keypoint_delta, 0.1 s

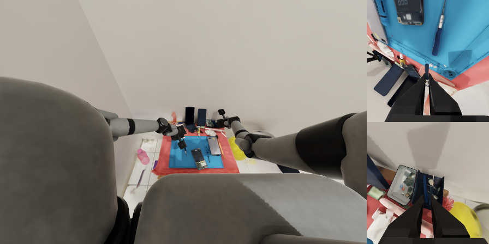R 297 632 611, -17 75 64, 97 0 26, 16. L -10 588 443, 31 89 33, -88 40 -26, 6. Base. Camera 667, 0 71 71, 100 0 0

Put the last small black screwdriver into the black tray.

R504482496497499500506499502 L510499493517489516504490516 B500500501
